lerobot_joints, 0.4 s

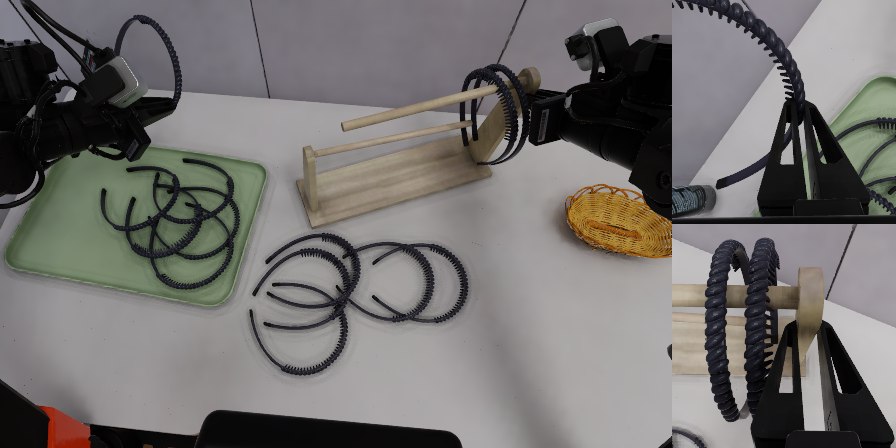R joints 8 109 -95 15 15 -8, 501 -218 215, 78 36 -51, 42 -91 0, 11. L joints 5 103 -75 4 -35 49, 459 277 184, 72 -50 -48, -69 -60 -41, 4. Camera 67 -3 657, 44 5 -89, 11 -99 0
{"right_j1.pos": 7.7, "right_j2.pos": 109.4, "right_j3.pos": -94.8, "right_j4.pos": 14.7, "right_j5.pos": 14.5, "right_j6.pos": -8.0, "right_grip.pos": 12, "left_j1.pos": 4.7, "left_j2.pos": 102.5, "left_j3.pos": -74.7, "left_j4.pos": 3.7, "left_j5.pos": -34.8, "left_j6.pos": 48.8, "left_grip.pos": 4}

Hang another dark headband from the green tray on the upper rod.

{"right_j1.pos": 7.7, "right_j2.pos": 109.4, "right_j3.pos": -94.8, "right_j4.pos": 14.7, "right_j5.pos": 14.5, "right_j6.pos": -8.0, "right_grip.pos": 0, "left_j1.pos": -6.3, "left_j2.pos": 94.5, "left_j3.pos": -57.2, "left_j4.pos": -28.4, "left_j5.pos": -44.2, "left_j6.pos": 11.5, "left_grip.pos": 0}
